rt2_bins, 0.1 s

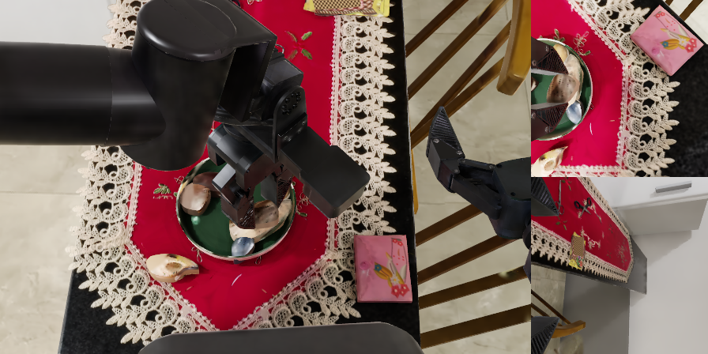R 479 -217 204, 95 15 -25, 15 -99 -2, 103. L 433 16 63, 0 0 -100, -69 72 0, 32. Camera 0 -5 879, 50 1 -87, 0 -100 -1

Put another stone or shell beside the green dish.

0 128 128 128 128 128 128 0 120 120 125 128 126 141 255
